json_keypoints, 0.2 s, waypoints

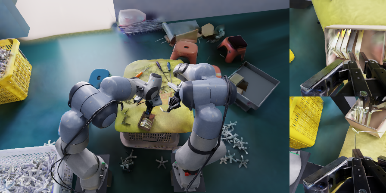R 348 -207 120, -60 55 -58, 79 32 -52, 2. L 323 -58 79, -35 15 -93, 85 -35 -38, 14. Camera -190 -26 1188, 52 -1 -85, -2 -100 0
{"right": {"points": [420.5, -272.9, 189.2, 339.4, -210.8, 125.2, 356.5, -203.8, 114.0]}, "left": {"points": [365.2, -75.3, 190.3, 337.7, -63.9, 72.8, 308.4, -51.8, 85.8]}}

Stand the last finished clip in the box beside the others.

{"right": {"points": [455.2, -260.4, 154.5, 361.9, -191.0, 123.2, 374.8, -182.2, 110.7]}, "left": {"points": [361.3, -76.2, 255.5, 342.1, -68.9, 135.9, 311.0, -55.4, 147.1]}}
